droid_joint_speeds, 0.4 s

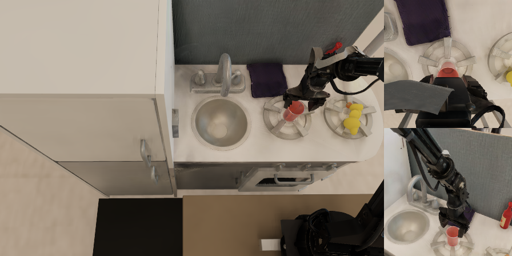R joints -5 32 22 2 37 -1, 320 -31 87, 0 0 -100, -9 -100 0, 56. Camera -3 250 703, 38 -3 -92, 0 -100 3

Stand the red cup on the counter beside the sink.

[0.00, 0.10, 0.02, 0.01, -0.11, 0.00, 0.00]
